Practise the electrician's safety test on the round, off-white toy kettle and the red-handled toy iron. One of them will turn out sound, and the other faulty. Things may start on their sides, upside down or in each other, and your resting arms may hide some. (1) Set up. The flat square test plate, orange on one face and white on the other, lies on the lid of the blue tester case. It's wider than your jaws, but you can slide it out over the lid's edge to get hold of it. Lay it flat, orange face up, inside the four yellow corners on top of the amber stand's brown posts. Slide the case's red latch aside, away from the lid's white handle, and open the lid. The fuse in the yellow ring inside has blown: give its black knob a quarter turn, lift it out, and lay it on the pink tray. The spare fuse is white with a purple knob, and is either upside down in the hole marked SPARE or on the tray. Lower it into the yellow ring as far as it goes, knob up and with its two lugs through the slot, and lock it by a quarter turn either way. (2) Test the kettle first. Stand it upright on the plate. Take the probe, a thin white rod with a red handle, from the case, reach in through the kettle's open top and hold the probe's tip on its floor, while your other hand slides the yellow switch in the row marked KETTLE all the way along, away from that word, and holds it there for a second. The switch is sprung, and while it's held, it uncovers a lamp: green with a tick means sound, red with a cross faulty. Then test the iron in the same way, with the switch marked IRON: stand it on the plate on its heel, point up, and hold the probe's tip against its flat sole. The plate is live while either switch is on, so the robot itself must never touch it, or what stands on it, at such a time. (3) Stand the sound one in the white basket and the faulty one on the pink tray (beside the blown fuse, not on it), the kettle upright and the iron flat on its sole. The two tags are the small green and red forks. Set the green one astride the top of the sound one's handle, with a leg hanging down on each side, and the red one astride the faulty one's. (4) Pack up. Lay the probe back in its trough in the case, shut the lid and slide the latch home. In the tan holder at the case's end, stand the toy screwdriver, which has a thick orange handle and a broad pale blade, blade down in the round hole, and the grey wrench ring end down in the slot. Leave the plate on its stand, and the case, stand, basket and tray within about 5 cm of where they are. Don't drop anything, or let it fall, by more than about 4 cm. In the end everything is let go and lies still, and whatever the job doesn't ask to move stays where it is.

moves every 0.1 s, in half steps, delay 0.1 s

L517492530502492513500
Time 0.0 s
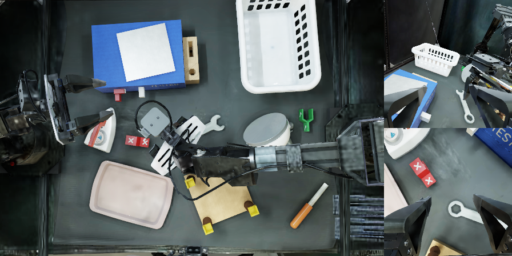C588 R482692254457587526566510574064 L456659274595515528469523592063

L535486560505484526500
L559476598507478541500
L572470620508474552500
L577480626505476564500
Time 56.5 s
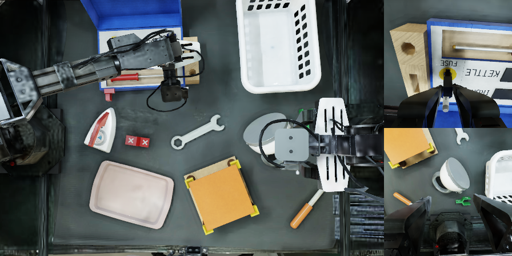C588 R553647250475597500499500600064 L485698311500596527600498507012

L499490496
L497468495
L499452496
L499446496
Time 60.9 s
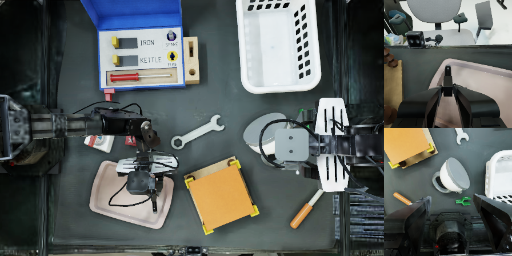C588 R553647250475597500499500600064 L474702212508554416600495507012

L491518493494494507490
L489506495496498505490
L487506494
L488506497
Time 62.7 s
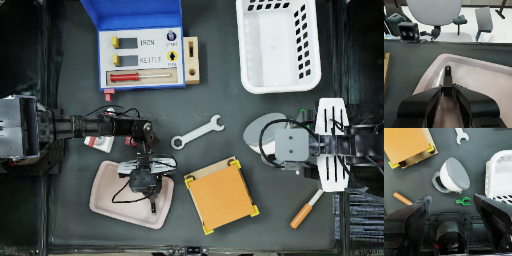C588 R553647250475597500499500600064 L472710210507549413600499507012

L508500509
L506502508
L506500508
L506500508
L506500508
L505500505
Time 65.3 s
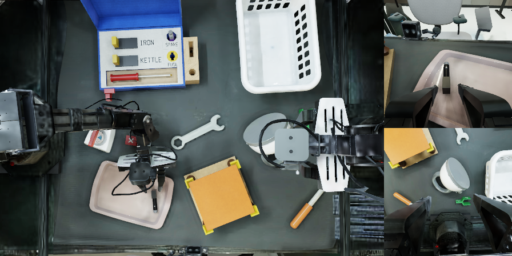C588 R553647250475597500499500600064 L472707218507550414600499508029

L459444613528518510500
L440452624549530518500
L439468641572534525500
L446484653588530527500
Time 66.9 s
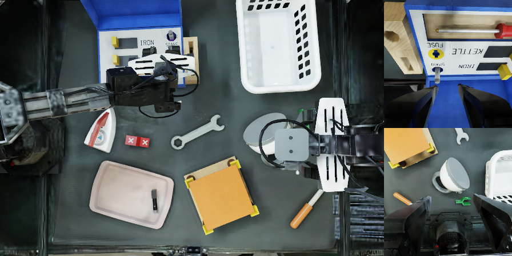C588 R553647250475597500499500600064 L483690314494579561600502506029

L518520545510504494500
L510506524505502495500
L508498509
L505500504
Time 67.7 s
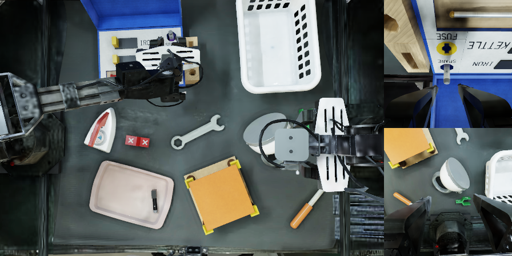C588 R553647250475597500499500600064 L484693319497577564600500505029

hold
L501506511
L501516519502502501500
L498526529
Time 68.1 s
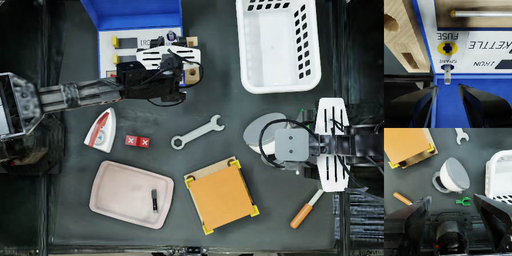C588 R553647250475597500499500600064 L485694320497576565600500504029

L497534532
L496532530
L495528526
L496516513
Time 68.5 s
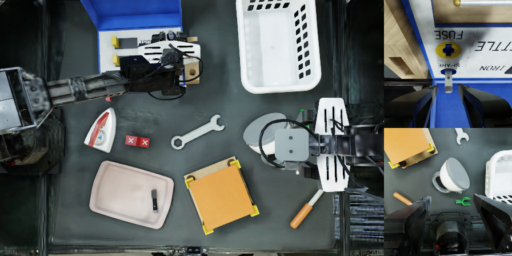C588 R553647250475597500499500600064 L485699326498576565600500504029

L496508505
hold
hold
hold
R502502501500500500472 L498500501500500500471
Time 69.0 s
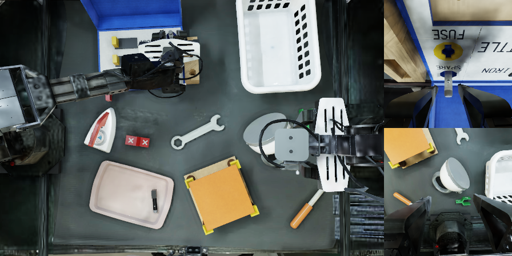C588 R553647250475597500499500600064 L485700326498576565600500504029

R500500500500500500472 L498500501499500502471
R500502500500500500484 L498500501500498500484
L498500499500498500490
L498500499500500500490
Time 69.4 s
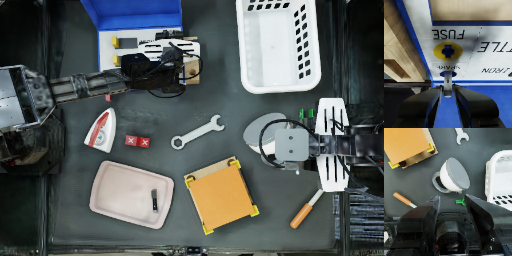C588 R552647250475597500499500600037 L484700326497576565600500504011

L498500499500500500490
hold
L498470501
L500438500
L505420495497500495490
L507416491496498491490
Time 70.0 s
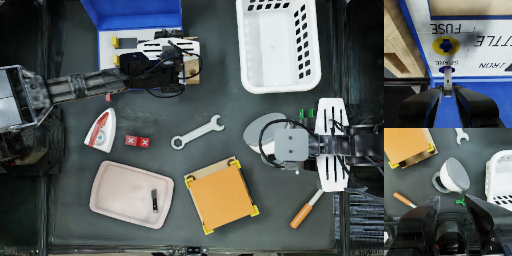C588 R553647250475597500499500600037 L484696326496576565600501504011

L526430460485496467490
L544442427474496447490
L562450391461492426490
L574458363449490415490
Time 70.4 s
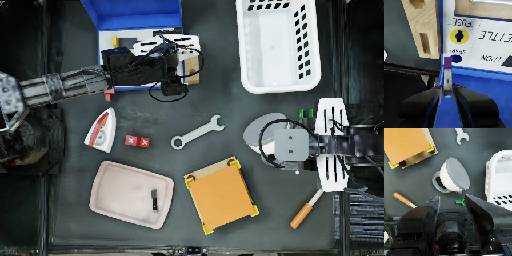C588 R553647250475597500499500600037 L488686319510582556598481510011

R475498501486514504500 L578458352444486411490
R448496502471526508500 L572450356440480410490
R409486522451546517500 L560440369437474414490
R383476538441560525500 L550432381435472415490
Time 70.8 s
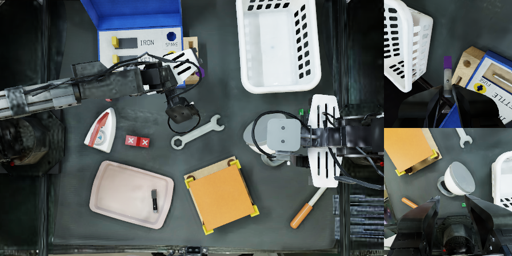C588 R545648250471595489512515598037 L501678294554579529569439539011

R376466563439566531500 L539424401434468417490
R381458576441564533500 L527422420436464419490
R392454594447562533500 L510420444435458421490
R402450605453558532500 L498422464435454423490
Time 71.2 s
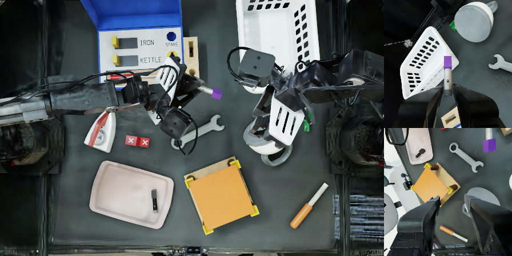C588 R525644263448581473543552574037 L506666280582554518524438575011

R413452615459556534500 L476432491436450426490
R422456619462554533500 L459436511437446428490
R433462610468546531500 L441452533446444433490
R440470601474540526500 L429464546451444438490
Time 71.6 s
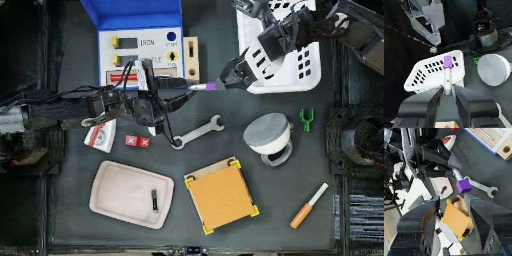C588 R511640283427565477552574543037 L500654282591524533474472592011

R448482566484528520500 L432478543464454452490
R454490539490518514500 L442488536474464466490
R469488514495508509500 L467496515488482482490
R483484501500502506500 L487500502496494493490
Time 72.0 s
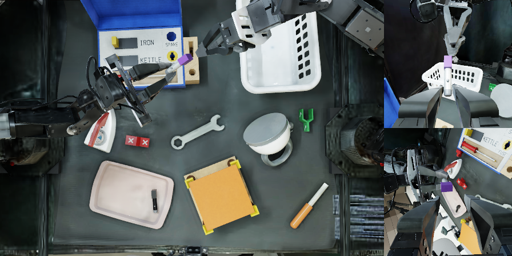C588 R504641293420558482552580528037 L490651289585510551449498586011

R490478493503498505500 L497504495
R494478492503498505500 L500504494
R494480492 L502504494
R494480492 L502504494
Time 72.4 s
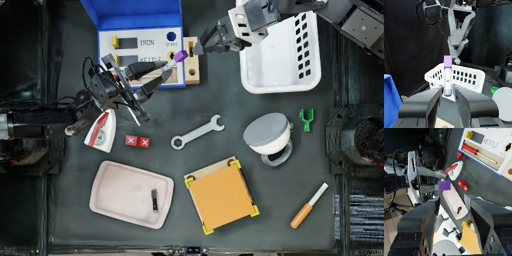C588 R504641293420558483552581529037 L489651289585510552448500585011

R496482493 L502504492
R497488495 L502504494
R501490498
R501492498
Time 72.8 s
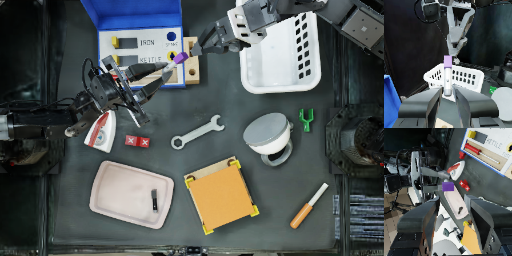C588 R503640293420557482551581529037 L489651288585509551449499586011

R502494499
R500496500
hold
hold
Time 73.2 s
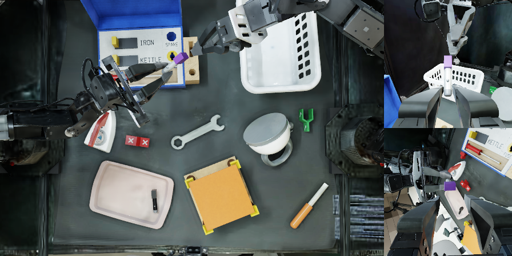C588 R503639293419556482550581529037 L489651288585509551449499586011

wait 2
R492508500498500506500
R482514499499502510500
R470528496498504508500
R462540489
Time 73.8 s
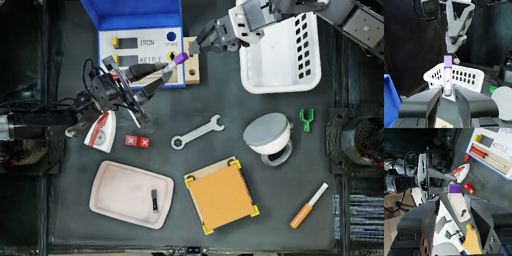C588 R500638293416551484545584529037 L489651288585509551449499586011

R460544487
R467542493
R480530496
R491518502
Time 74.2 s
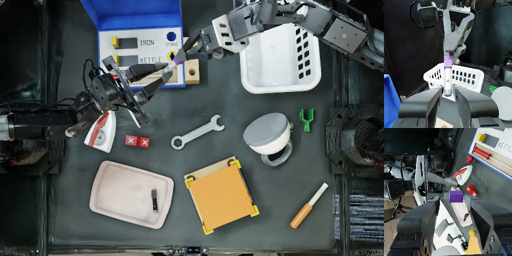C588 R494643291416551484546584528037 L489651288585509551449499586011

R495510503
R496510501
R497510503
R498510501
R499508502
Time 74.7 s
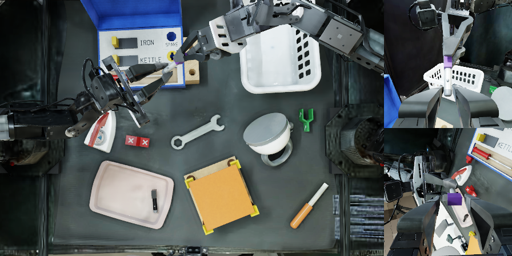C588 R494644291416552484546584528037 L489651288585509551449499586011

R500504500
hold
hold
R499502502500500500464
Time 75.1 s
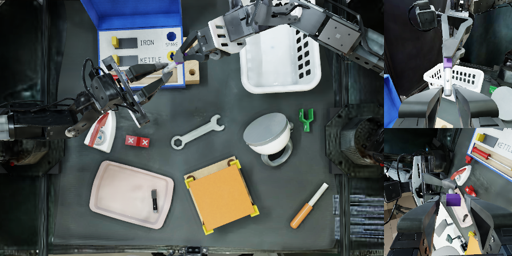C588 R494644291416552483546584528037 L489651288585509551449499586011

R499502502500500500464
R500500500500498500478
R500498500500500500481
R500500500500500500481
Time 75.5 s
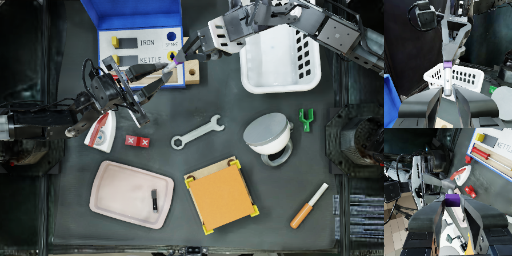C588 R494644291416552483546584528021 L489651288585509551449499586011

R500498500500500500481
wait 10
L502498501500500500518
L499498502500500500518
L499498502500500500514
hold
hold
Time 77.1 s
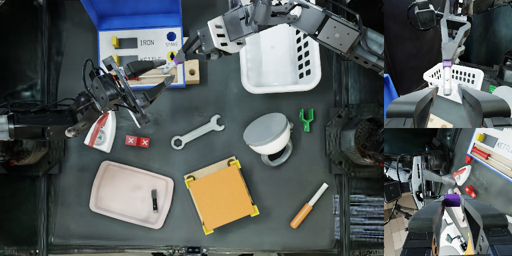C588 R494644291416552483546584528021 L489651288586510551449499586028

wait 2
R489516501516484494490 L468494481
R480530503532470488490 L436492463
R471554506552450479490 L431492451
R466568511564438472490 L441496452498504499500
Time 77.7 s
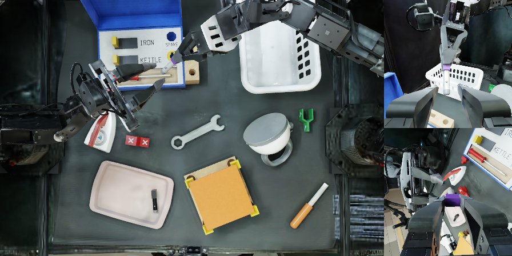C588 R491649292422560480545575549021 L481649284585509551449499586028

R470582525568432467490 L469494433492520500500
R476588535568430465490 L492488412487536501500
R484594549567432463490 L510484378484554506500
R487598559567432461490 L517480353482568512500
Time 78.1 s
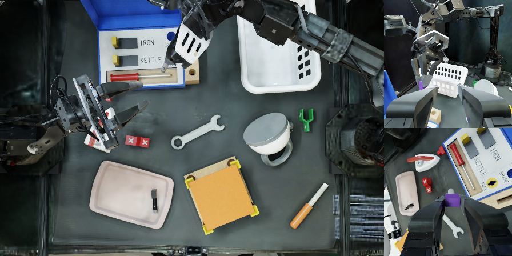C588 R486665298446582481526537589021 L478646269593512534465505594028

R495600561559438461490 L504480347483570522500
R497600562553446461490 L490480354491570533500
R500584544537464471490 L475488383496556534500
R500544523518482487490 L474496432501532527500
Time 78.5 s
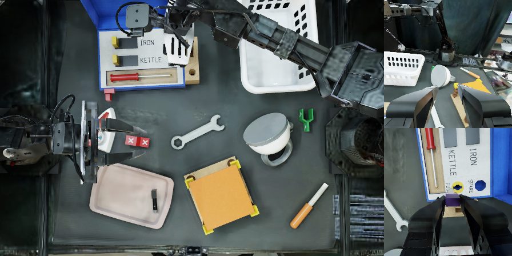C588 R486682308469595494500507600021 L478644247596526497500511599028

R499532512510490493490 L462504452507526533500
R500516508507496498490 L443510473515520544500
R501506504 L427514487516514554500
R500496500 L412510525520496555500
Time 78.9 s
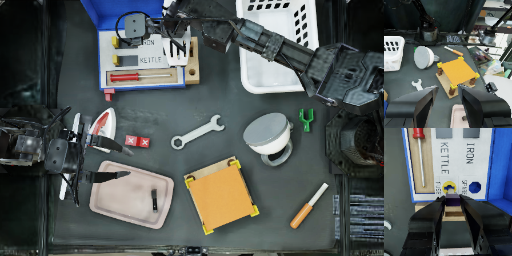C588 R485689310474597498494500600021 L469646239586549484513510599028

R503496497 L402508551523486557500
R505496497 L420498556521482543500
R505496497 L440494550516482532500
R503494497 L469494529510488517500
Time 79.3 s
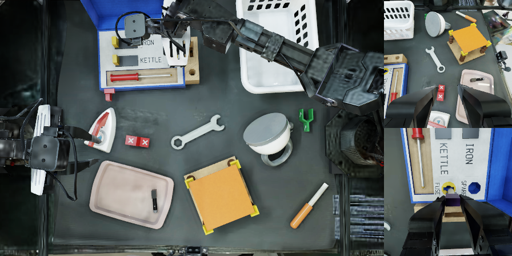C588 R485689310475597498494500600021 L452647247566575498502500600028

R501492498 L490496512504494507500
R500488500 L502496501
R500490500 L505498497
R500490500 L505498495
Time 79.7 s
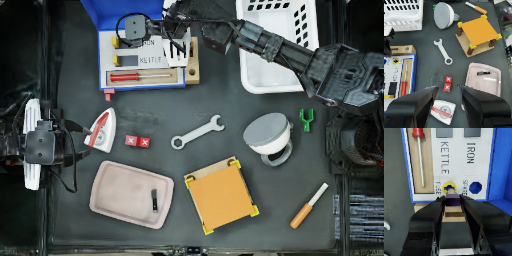C588 R486689310475597498494500600021 L450647249563577502499498600028

R500492500 L505498495
L503498497
hold
hold
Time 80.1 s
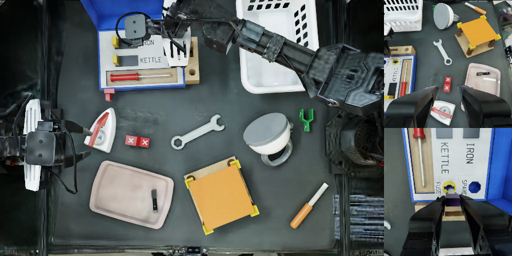C588 R486688310474597499494500600021 L451646249564577502500498600028

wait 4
R499502498
R497504495
R499510496
R499516496
R500512500
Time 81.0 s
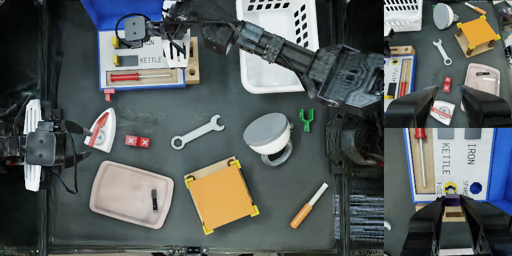C588 R485689310474597499493499600021 L451646249563577502500498600028

R501508502
R502506501
R502504501
hold
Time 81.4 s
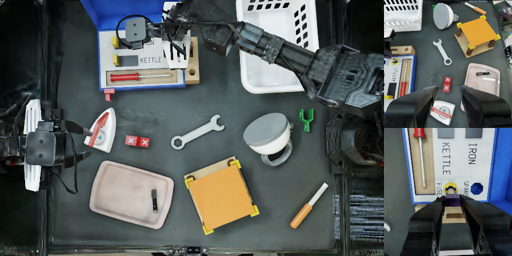C588 R485690309474597499493499600021 L451646249563577502500498600028

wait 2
R499504502
R498504501
R499508502
R499510502
R500510500
R502514501
R500514500
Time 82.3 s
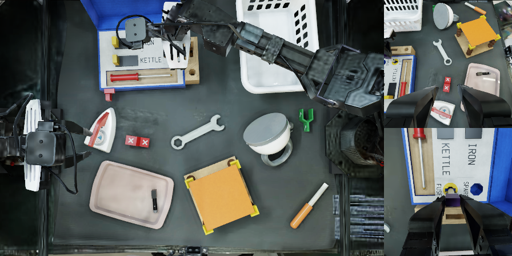C588 R485691310474596499494499600021 L451646249563577502500498600028

R500512500
R500514500
R502514501
R502512501
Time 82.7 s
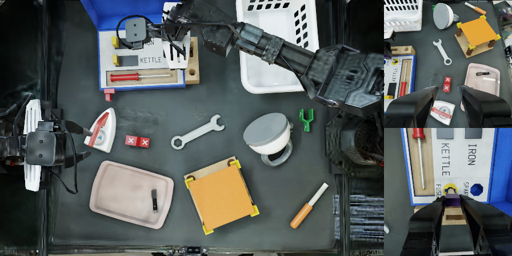C588 R485691310473596499494499600021 L451646249563577502500498600028

R502510501
R502510501
R502510501
R502510501
R502510501
R502510501
R500504500
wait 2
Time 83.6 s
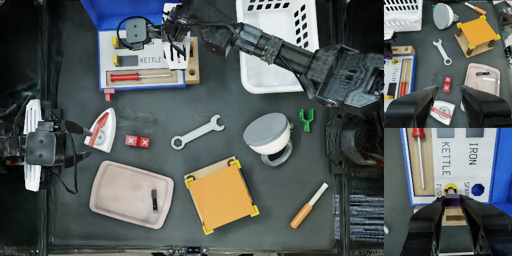C588 R485692310474597499494499600021 L451646249563577502500498600028

hold
R500518500
R502534501
R502538501
R502536501
R501520498
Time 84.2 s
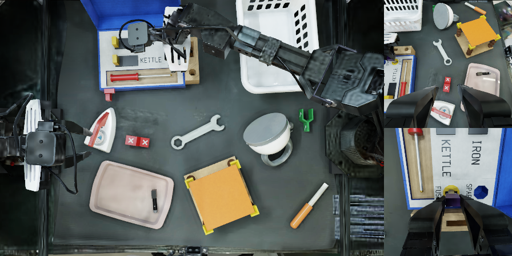C588 R485697310474596499494499600021 L451646249563577502500498600028

R501512498
hold
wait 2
R499500502500524500490
R499500502498550499490
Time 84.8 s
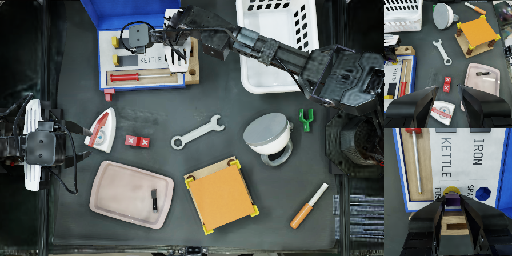C588 R485699310474596499496500600021 L451646249563577502500498600028

R498500501500574500490
R498500499500586500490
R501500502500590500490
R501500502500592500490
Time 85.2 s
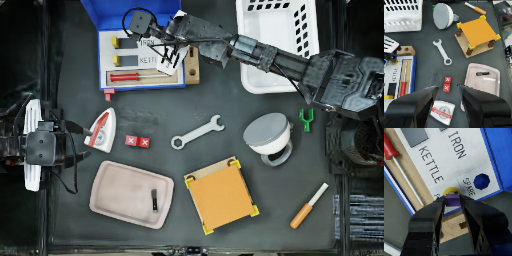C588 R485699310477597512550501587021 L451646249563577502500498600028

R500500500501592498490
R500502500501590498490
R498500499502588499490
R498500499502584499490
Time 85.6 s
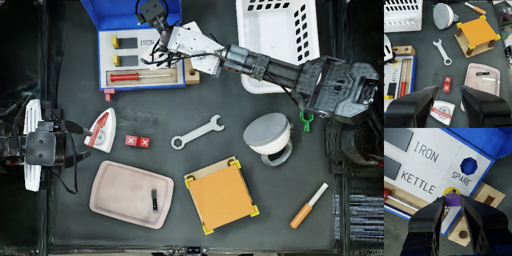C588 R485699310488597522590502543021 L451646249563577502500498600028

R499500498501568498490
R498500499501554498490
R498500499501530498490
R496498499502512499490
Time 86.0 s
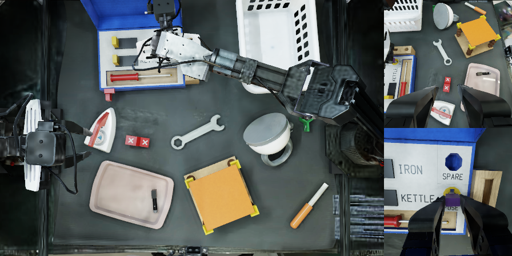C588 R485699310496597525600501510021 L451646249563577501500498600028

hold
hold
hold
hold
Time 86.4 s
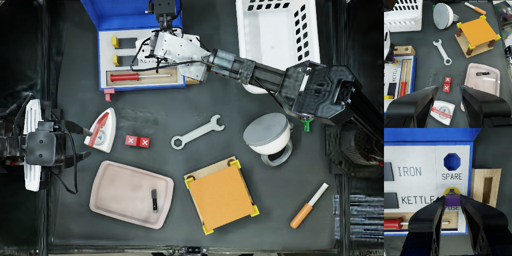C588 R485699310498597525600501507021 L451646249563577501500498600028

hold
hold
hold
hold
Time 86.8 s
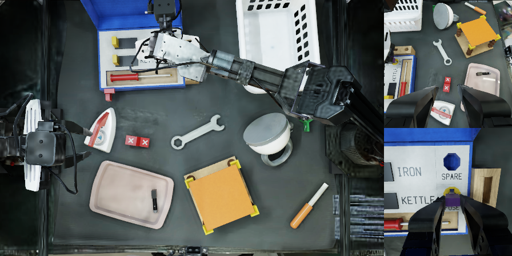C588 R485699310498597526600500506021 L451646249563577501500498600028

R499500498499500502517
R498500499499500502517
R500500500500500500514
hold
R505500504
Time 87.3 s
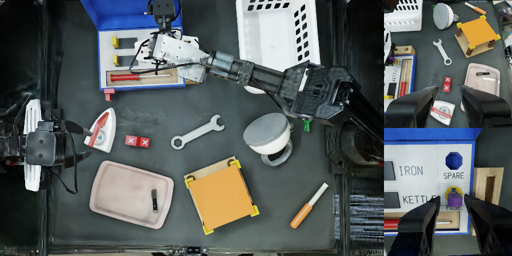C588 R485699309498597526600501506036 L451646249563577502500498600028

R501496502
R501496502
R500468494
R499438487
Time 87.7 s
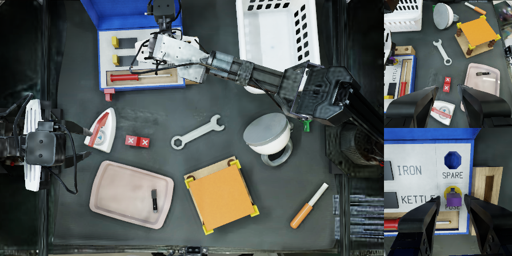C588 R485699309499597526600500506036 L451646249563577501500498600028

R498422477501498502500
R497416468503494505500
R496414432505484505500
R501416401508476502500
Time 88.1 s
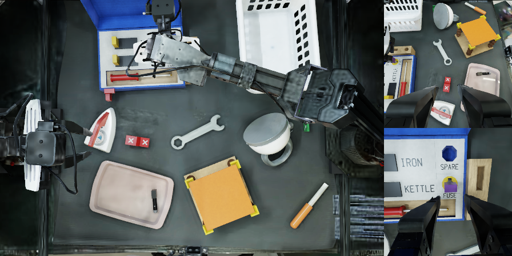C588 R486689304499597526600499508036 L451646249563577501500498600028

R512428370508468500500
R521440354511462499500
R535450356511458499500
R548458362513458499500
